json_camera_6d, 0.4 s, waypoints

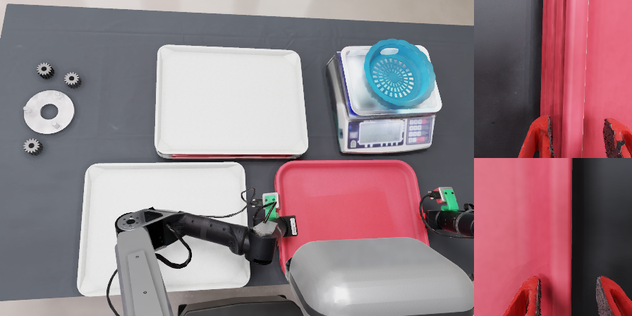R 559 174 1024, -13 0 99, 99 -1 13, 24. L 123 176 967, 32 -7 94, 94 -13 -33, 24. Camera 1010, 13 -27 -95
{"right": {"position": [0.559, 0.174, 1.024], "rotation": [-0.006, -1.000, -0.003, 0.991, -0.006, 0.131], "gripper": 0.024}, "left": {"position": [0.123, 0.176, 0.967], "rotation": [-0.150, -0.988, -0.025, 0.935, -0.133, -0.328], "gripper": 0.024}}

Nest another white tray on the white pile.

{"right": {"position": [0.556, 0.168, 1.009], "rotation": [-0.004, -1.000, 0.001, 0.992, -0.004, 0.129], "gripper": 0.025}, "left": {"position": [0.122, 0.170, 0.954], "rotation": [-0.157, -0.987, -0.022, 0.934, -0.141, -0.328], "gripper": 0.025}}
